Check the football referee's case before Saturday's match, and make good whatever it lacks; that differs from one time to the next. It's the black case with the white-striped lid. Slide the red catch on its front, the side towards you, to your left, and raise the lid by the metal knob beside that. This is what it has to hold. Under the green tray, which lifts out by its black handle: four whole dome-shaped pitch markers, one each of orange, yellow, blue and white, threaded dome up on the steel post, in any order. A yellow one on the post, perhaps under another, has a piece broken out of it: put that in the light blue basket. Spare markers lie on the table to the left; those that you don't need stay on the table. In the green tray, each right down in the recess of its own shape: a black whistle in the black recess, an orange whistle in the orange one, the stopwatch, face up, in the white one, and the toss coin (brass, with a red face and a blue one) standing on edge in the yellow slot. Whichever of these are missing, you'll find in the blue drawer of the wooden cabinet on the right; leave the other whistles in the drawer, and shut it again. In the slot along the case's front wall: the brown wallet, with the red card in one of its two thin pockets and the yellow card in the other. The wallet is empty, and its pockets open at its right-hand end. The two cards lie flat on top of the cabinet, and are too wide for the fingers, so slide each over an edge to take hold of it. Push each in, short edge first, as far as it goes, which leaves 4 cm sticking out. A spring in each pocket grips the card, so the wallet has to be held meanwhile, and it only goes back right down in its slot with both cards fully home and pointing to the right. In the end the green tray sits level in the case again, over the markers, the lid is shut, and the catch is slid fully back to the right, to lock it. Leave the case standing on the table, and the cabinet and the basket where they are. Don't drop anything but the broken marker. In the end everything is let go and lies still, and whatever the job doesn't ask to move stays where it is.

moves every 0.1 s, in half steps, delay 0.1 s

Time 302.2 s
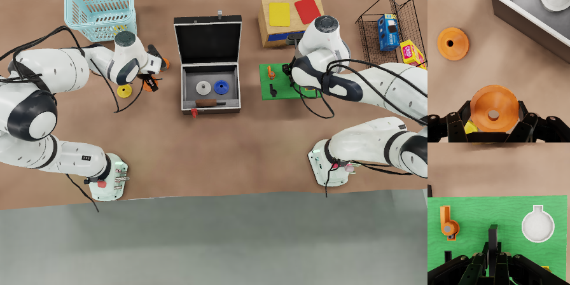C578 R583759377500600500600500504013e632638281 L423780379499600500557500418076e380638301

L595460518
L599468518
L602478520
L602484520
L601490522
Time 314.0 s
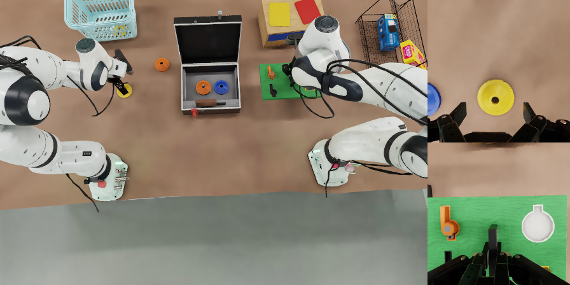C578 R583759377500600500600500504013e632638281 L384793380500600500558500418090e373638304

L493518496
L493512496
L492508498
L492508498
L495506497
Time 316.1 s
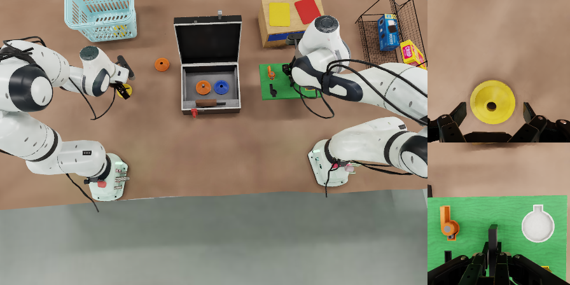C578 R583759377500600500600500504013e632638281 L383802378500600501557501418090e371642314

L498520511
L499512513
L498506515
L498504515
L499504513
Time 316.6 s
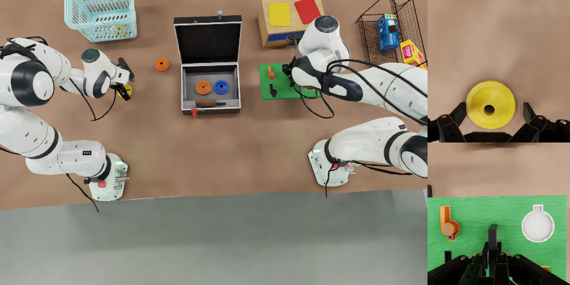C578 R583759377500600500600500504013e632638281 L383805378501600501557500418090e371643317

L501506510
L501506505
L502504501497500501460
L500502500497500501460
L499498497497500501460
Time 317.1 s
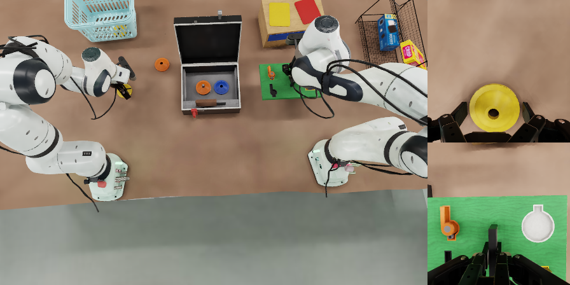C578 R583759377500600500600500504013e632638281 L383806379500600501557500418083e371644319

L498498496499500502460
L499498495497500501460
L500498496499500502460
L500498496499500502460
L500498496
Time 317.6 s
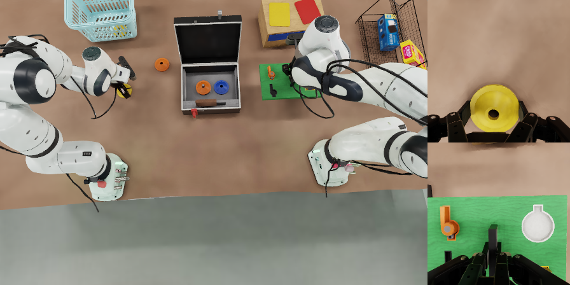C578 R583759377500600500600500504013e632638281 L383806380500600500557500418076e371644319

L500498496
L500498496
L500498496
L500478496
L499456497
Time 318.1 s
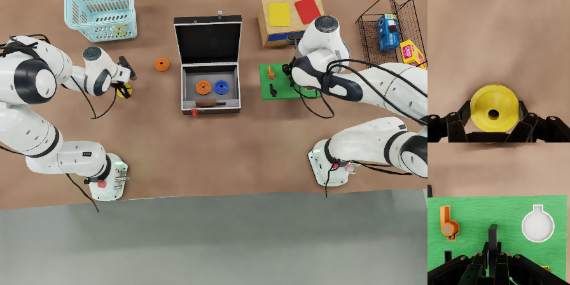C578 R583759377500600500600500504013e632638281 L383806379500600500557500418076e371644318

L498418499
L501382503
L511366502
L518362502505502496490
L539386498505504496490
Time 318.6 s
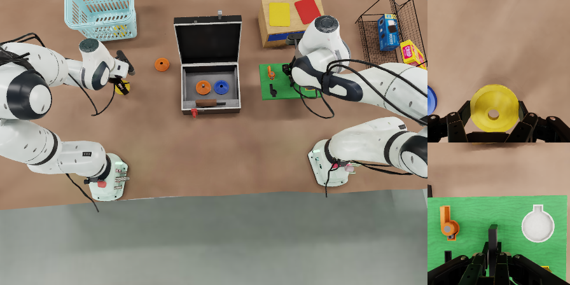C578 R583759377500600500600500504013e632638281 L384793380498600498559499419076e373639307

L558410498505504496490
L580442500503504495490
L592462502
L599476507
L601480510
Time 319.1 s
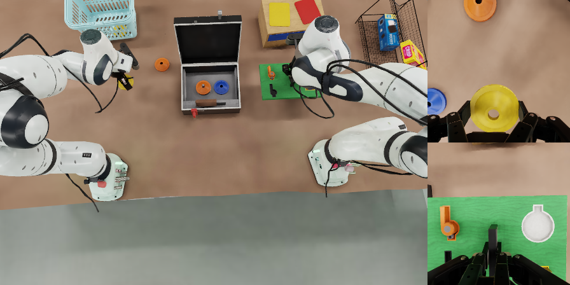C578 R583759377500600500600500504013e632638281 L395779379498600500557501418076e375636292

L602482513
L604484514
L604486517
L606490518
L606490518
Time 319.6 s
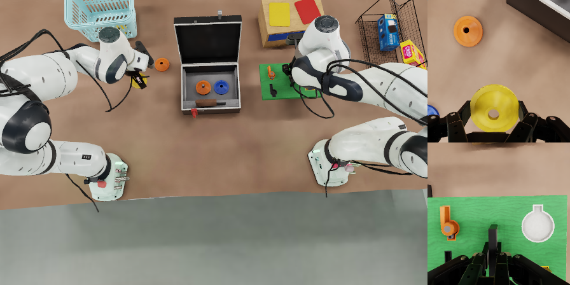C578 R583759377500600500600500504013e632638281 L412775380498600501557502418076e378636292

L606492518
L605492520
L605492520
L605494520
L607496521
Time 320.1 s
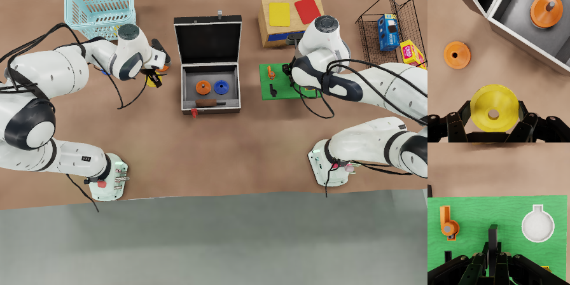C578 R583759377500600500600500504013e632638281 L430773380499600501557501418076e381637297

L607498521
L608500519
L609502517
L609504517
L610506516
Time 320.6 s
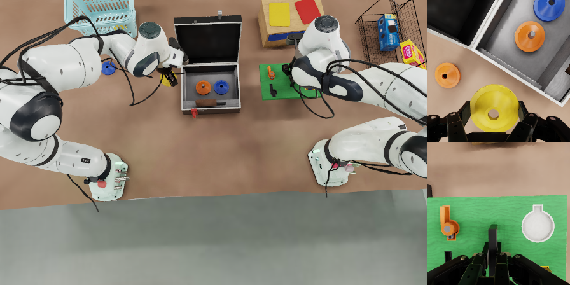C578 R583759377500600500600500504013e632638281 L447771381499600501557502418076e384639304

L610508516
L613510515
L613510515
L614512513
L615512514
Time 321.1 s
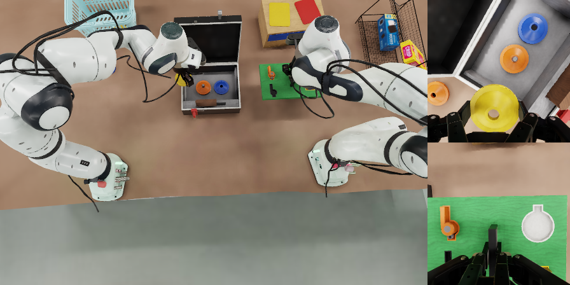C578 R583759377500600500600500504013e632638281 L464772381498600501557502418076e389643312

L610526516
L606538515
L579564516
L558578517
L538570518
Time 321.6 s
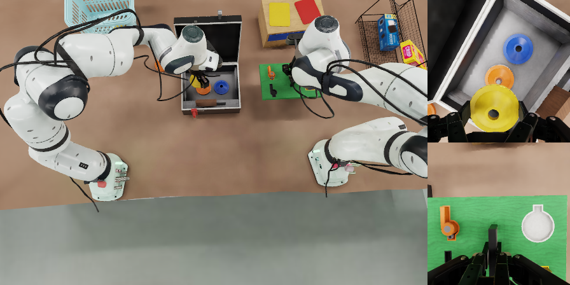C578 R583759377500600500600500504013e632638281 L480776380498600501557502418076e395649320

L530566520
L527556521500500493490
L525548520500500493490
L525540517502500492490
L526534516502500492490
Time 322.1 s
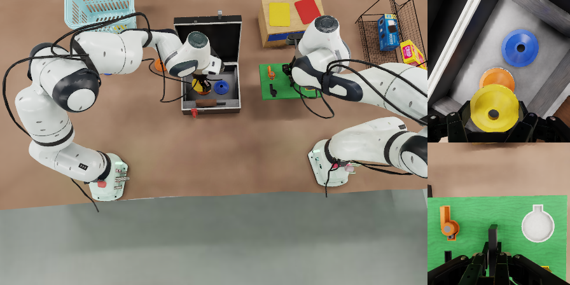C578 R583759377500600500600500504013e632638281 L481787381496600499557501418076e399655327

L526530516502500492490
L524528515501500491490
L523526516501500491490
L523528516501500491490
L523526516501500491490
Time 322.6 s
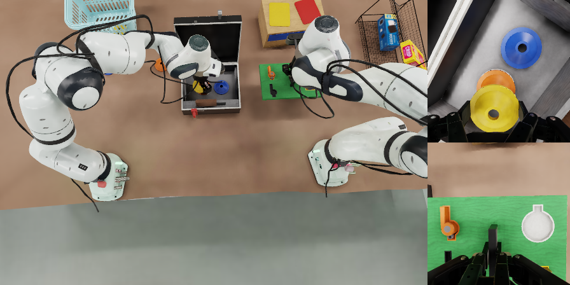C578 R583759377500600500600500504013e632638281 L481791381496600499557502418076e400657329

L524522515501500491490
L524516515501500491490
L524510515502500492490
L523506516502500492490
L523506516502500492490
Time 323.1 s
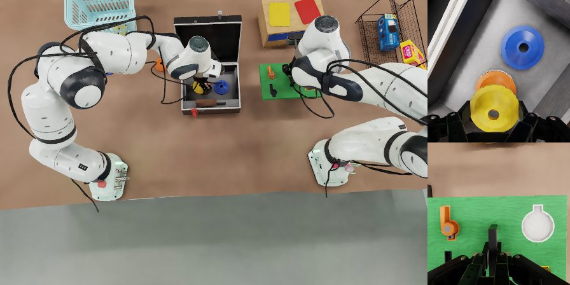C578 R583759377500600500600500504013e632638281 L481794381497600499557501418076e401658330

L518506513501500494490
L511506509
L507506504
hold
hold
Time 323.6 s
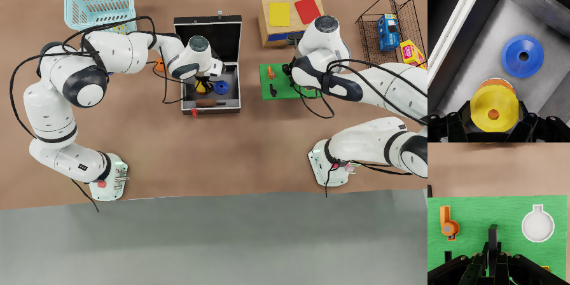C578 R583759377500600500600500504013e632638281 L484795383500600500558500418076e402660331

hold
L498496499
L498496499
L496496500
L496498500
L496498500
L496498500
L497498498
L499500502
L501502503
L501508503
L502514504
L502520501
L504524500
L505524499
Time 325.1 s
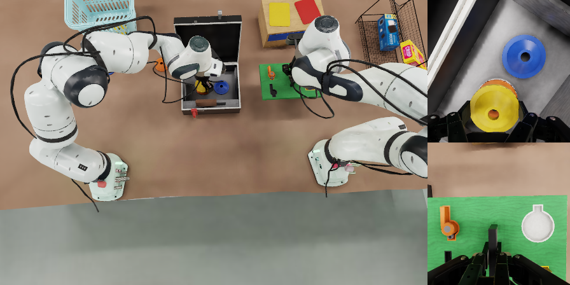C578 R583759377500600500600500504013e632638281 L483796383499600500557501418076e402660331

L507526500
L507526500
L507524500
L505520499
L505518499
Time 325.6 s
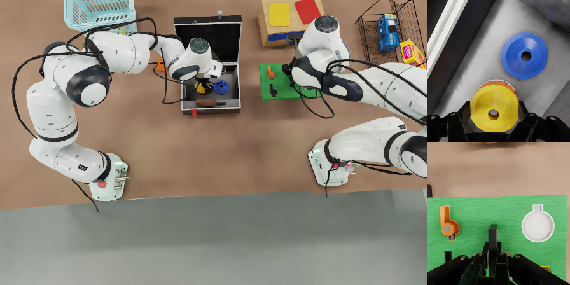C578 R583759377500600500600500504013e632638281 L484798383499600500557501418076e403661332

L504516498
L504514498
L503514499
L503514499
L503514499
L503510499
L503504499
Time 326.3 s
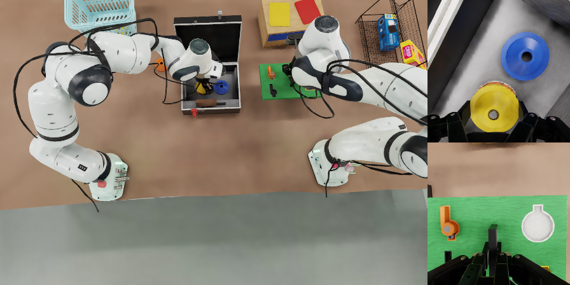C578 R583759377500600500600500504013e632638281 L484800383499600500557500418076e403662333

hold
L503496499
L501494498
L501494498
L500494500
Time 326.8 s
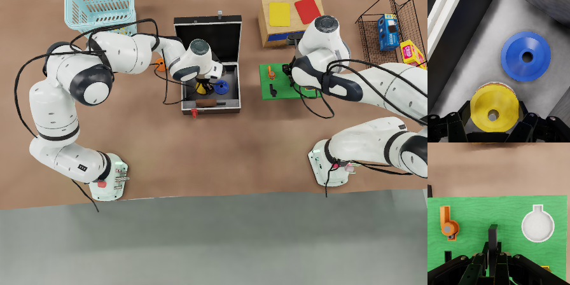C578 R583759377500600500600500504013e632638281 L484801383499600500557500418076e403663333

L500494500
L500496500
L500496500
L500496500
L500496500500500500514
L500496500500500500514
L500496500500500500514
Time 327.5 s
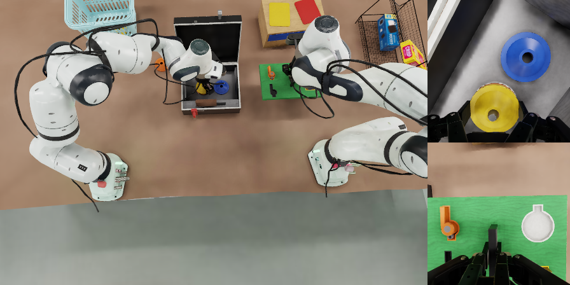C578 R583759377500600500600500504013e632638281 L484801383499600500557500418078e403663333

L498496499500500500509
L497498498
L495500497
L495502497
L495502497
L495502497
L495502497
L495502497
L495482497
L495464497
L495430497
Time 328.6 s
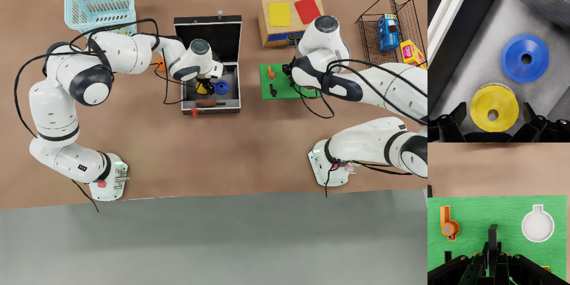C578 R583759377500600500600500504013e632638281 L485800383500600500557501418090e403662333

L494404494
L516404493
L534416490
L559450492
L580480495494502499500
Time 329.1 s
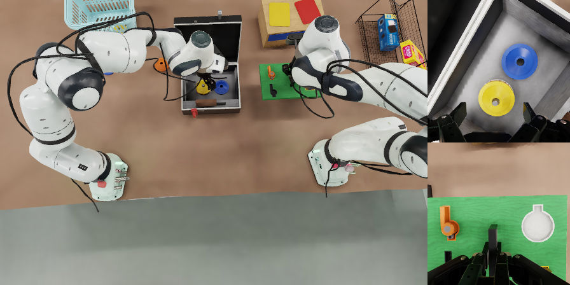C578 R583759377500600500600500504013e632638281 L486786384499600502558503419090e401657328

L594504499494502499500
L599518502492500498500
L583524506494500499500
L568536511
L554542514
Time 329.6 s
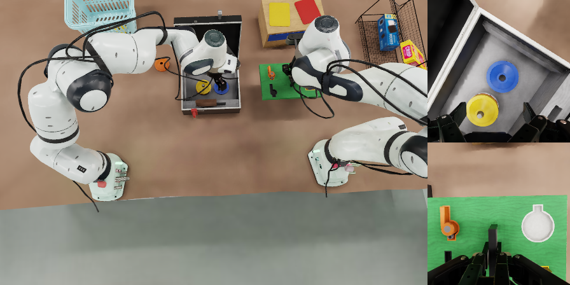C578 R583759377500600500600500504013e632638281 L499783382500600501557501418090e406661329

L543544517
L539542517
L530538516
L523534516
L518532516
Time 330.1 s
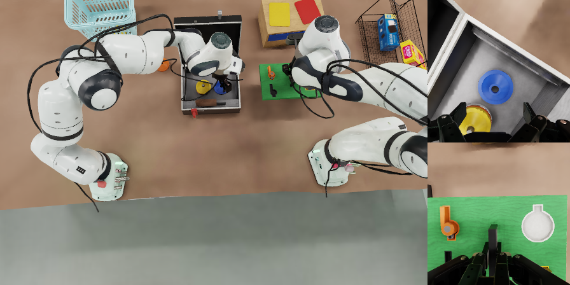C578 R583759377500600500600500504013e632638281 L504789382500600500557500418090e410666332

L516530517
L514530516
L515528514
L517522515
L518518516
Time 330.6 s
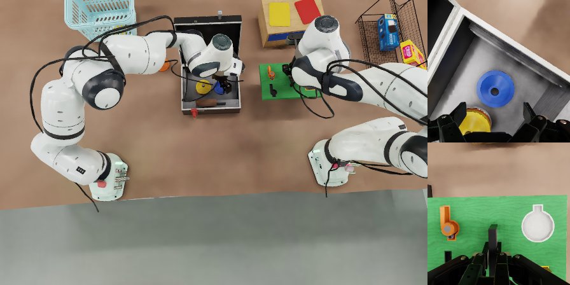C578 R583759377500600500600500504013e632638281 L504792382499600499557500418090e411668333

L518514516
L518514516
L517512515
L517514515
L516512512
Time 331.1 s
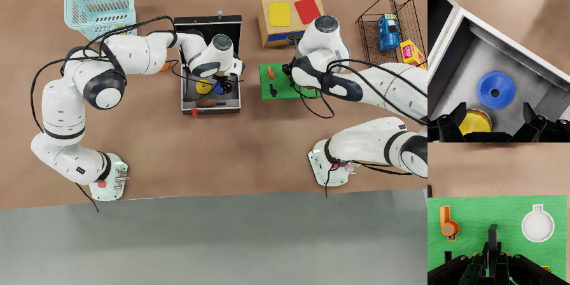C578 R583759377500600500600500504013e632638281 L504793382499600499557500418090e412669333

L514510508
L509506505
L505502503
hold
L498496499
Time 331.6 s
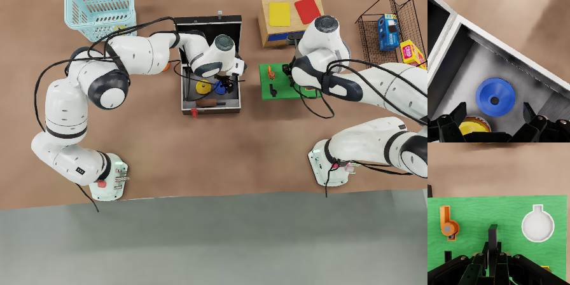C578 R583759377500600500600500504013e632638281 L506795384499600500557500418090e413672334

L497496498
L497496498
L497496498
L497496498
L497498498
L497498498
L497498498
L497516498
L496534500
L496548500
L498558499
L499556497
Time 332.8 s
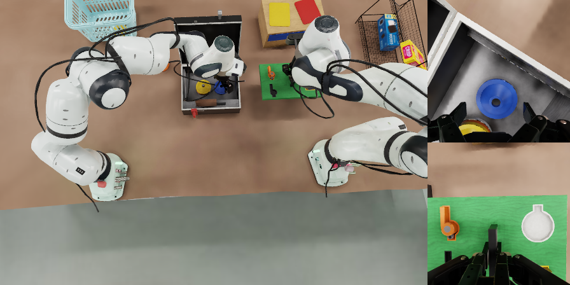C578 R583759377500600500600500504013e632638281 L506797384499600500557501418090e414673335

L502552497
L504536498
L504522500
L504512500
L505508503
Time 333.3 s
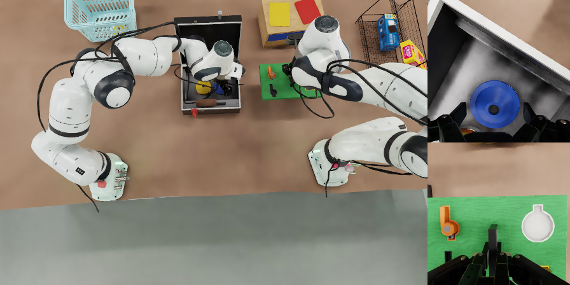C578 R583759377500600500600500504013e632638281 L506804383499600500557500418090e415676336

L505506503
L505506503
L505506503
L503506502
L503506502498498499460
L503504502498498499460
L503502502498500499460
L502500501500500500460
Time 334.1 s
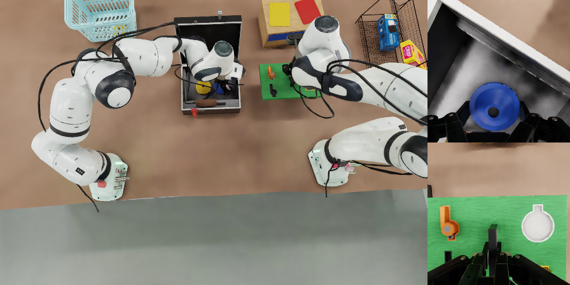C578 R583759377500600500600500504013e632638281 L506804384500600500557500418077e416676336

L499502497498500499460
L499500497500500500460
L499500497498500499460
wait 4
L499482497
L499464497
L500428496
L499394495
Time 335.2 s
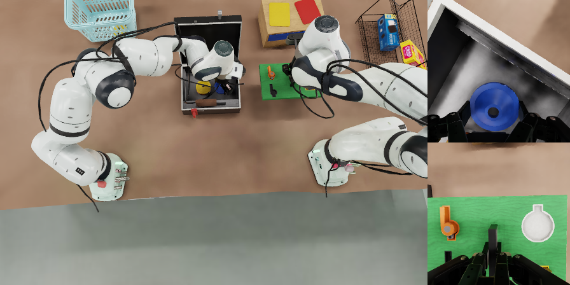C578 R583759377500600500600500504013e632638281 L507804384500600500558500418076e415676336

L488368493
L475354492
L449376488
L426402483497504505490
L403440478497504505490
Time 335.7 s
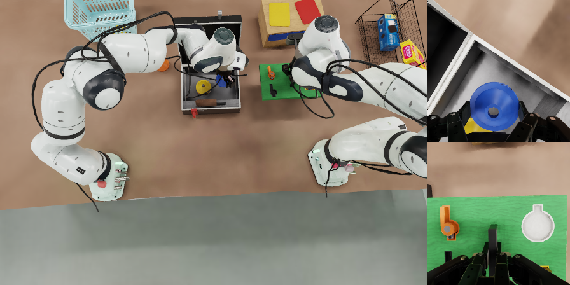C578 R583759377500600500600500504013e632638281 L508785386502600501559500419076e411668333

L386464475497504505490
L381482472497504505490
L383490473
L402512473
L420528474
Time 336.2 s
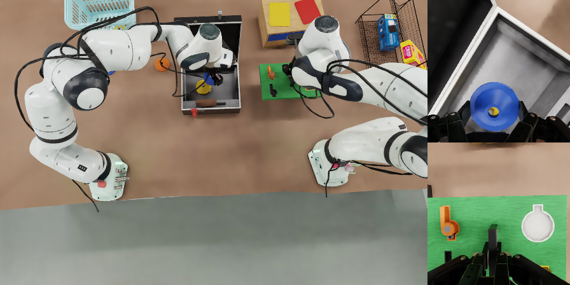C578 R583759377500600500600500504013e632638281 L492781386500600501559501419076e403659329

L443526475
L461530479
L473526486
L480524490
L484522495
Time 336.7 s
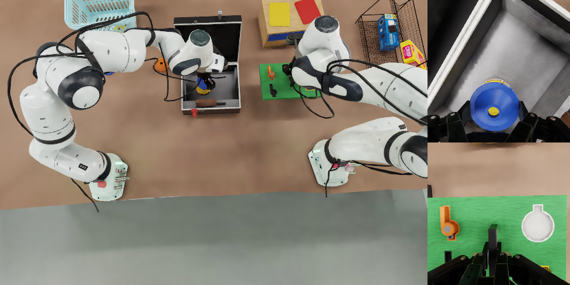C578 R583759377500600500600500504013e632638281 L485788383500600499559499420076e400658329

L487522499
L488520500502506501490
L488520500502506501490
L488518500503506502490
L488518500503506502490
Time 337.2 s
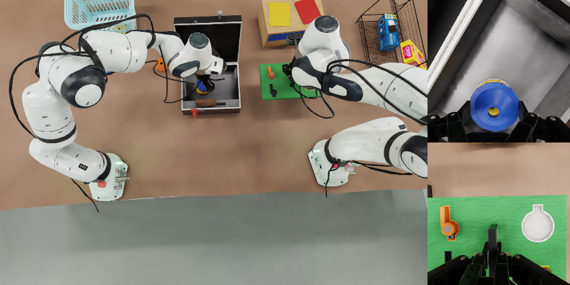C578 R583759377500600500600500504013e632638281 L485792382501600498559498420076e401659331

L490514501503506502490
L490508501503506502490
L490504501503506502490
L490500501503504502490
L490496501505504503490
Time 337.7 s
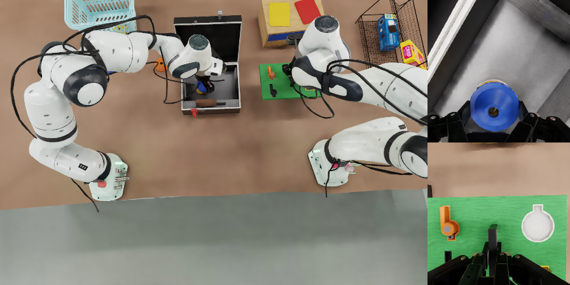C578 R583759377500600500600500504013e632638281 L485795382501600498559498419076e401660332

L489496503505504503490
L490496501505504503490
L490496501
L491494499
L492494498
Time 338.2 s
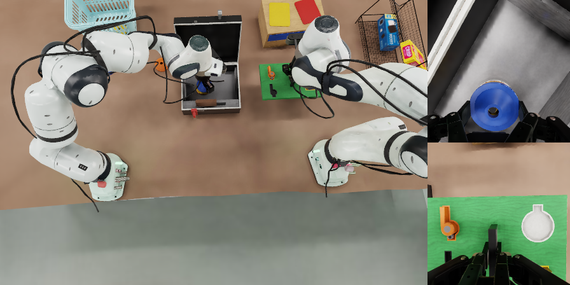C578 R583759377500600500600500504013e632638281 L485795383500600499558499418076e402660332

L494492499
L494492499
L496494500
hold
hold
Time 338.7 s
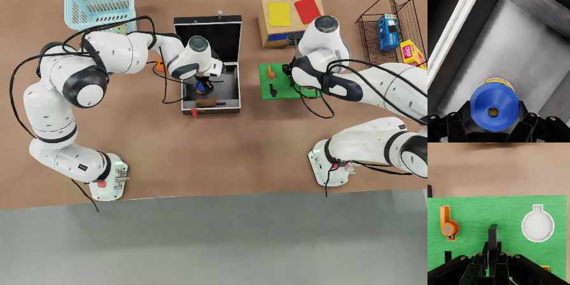C578 R583759377500600500600500504013e632638281 L484794383500600500557500418076e402659331

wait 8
L503506499
L504508500
L504512500
L504516500
L504522500
L504524500
L503526499
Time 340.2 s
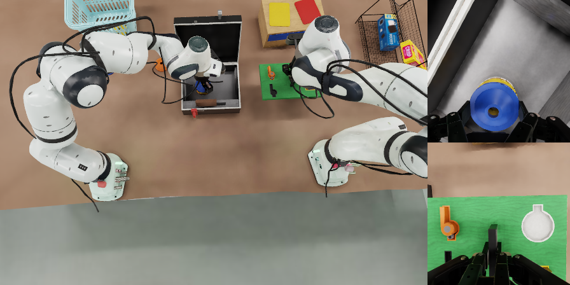C578 R583759377500600500600500504013e632638281 L483795382500600500558500418076e402660331

L501526498
L501522498
L503516499
L502510501
L503508499
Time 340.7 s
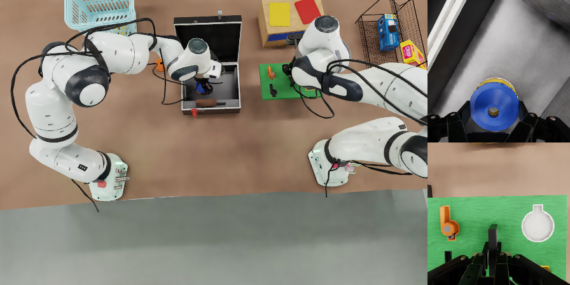C578 R583759377500600500600500504013e632638281 L483798382500600500558500418076e402661332

L503508499
L502508501
L503508499
L500508500
L501506498
L501506498
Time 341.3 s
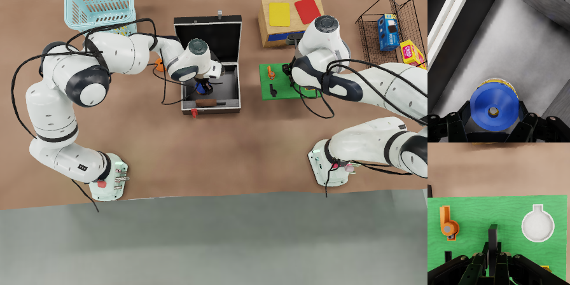C578 R583759377500600500600500504013e632638281 L483798382500600501558500418076e402661332

L501504498
L501504498
L501504498
L501504498
hold
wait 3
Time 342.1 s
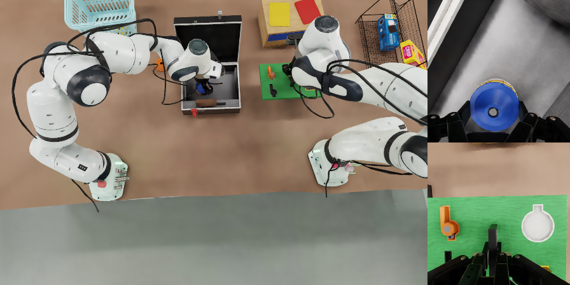C578 R583759377500600500600500504013e632638281 L483799382500600500558500418076e403661332

L499498497500502500514
L499498497500502500514
L499498497498502499514
L500496500500500500509
L498492503
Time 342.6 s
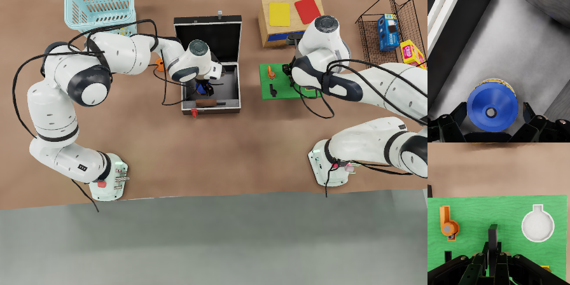C578 R583759377500600500600500504013e632638281 L483800382500600500557500418089e403662332

L499490506
L499490506
L499490506
L499490506
L497492505
L496494502
L497476501
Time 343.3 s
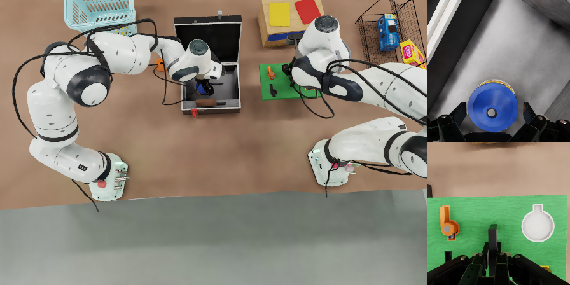C578 R583759377500600500600500504013e632638281 L484799382500600500558500418090e403661332

L497458501
R483500501 L498432499
R467500504 L500412496
R458502503 L501412494
R442502507 L495408490
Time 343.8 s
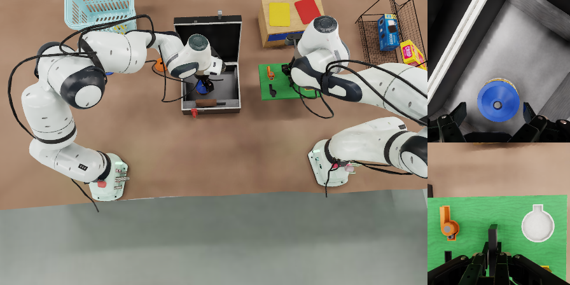C578 R582758377501600500600499504013e632638282 L483790384499600502559502419090e400658329

R429504508500502500490 L488408488494504499500
R427506509 L486418489494504499500
R415508509 L466426486494502499500
R407508511500502500490 L449436483494502499500
R398508513 L429450478494500499500
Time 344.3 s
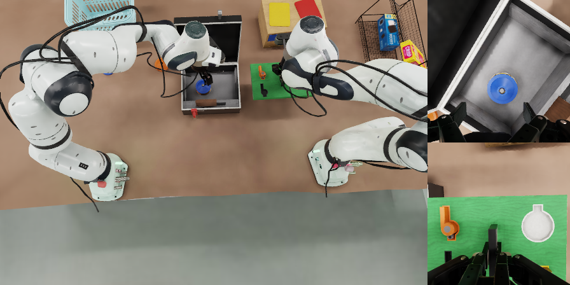C578 R572759378501600501600499504013e629637287 L481774385499600502559502420090e396651322

R391508513500502500490 L412462475
R388508514500502500490 L403470471497500498500
R388510514 L400474467
R388510514500504500490 L400474467498498496500
R388512514 L404474469
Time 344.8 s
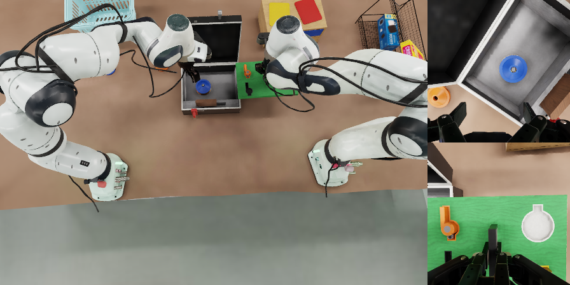C578 R555759379502600503600498504013e623637297 L467767383498600500561501421090e389644313

R389512512 L405474472500498496500
R389512512500502500490 L405474475
R388512511 L407474476502500497500
R389510509 L406474478502498497500
R388510507 L405474479
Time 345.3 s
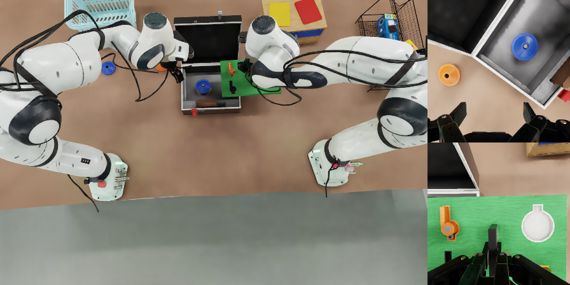C578 R537760382502600505600498504013e617639310 L450762381498600499564500423090e383638300

R392512504 L403474478500498496500
R394512501496504495490 L404474477
R395514499496504495490 L404474477500498496500
R394514496494502494490 L405474475
R394514496494502494490 L405472475500498496500
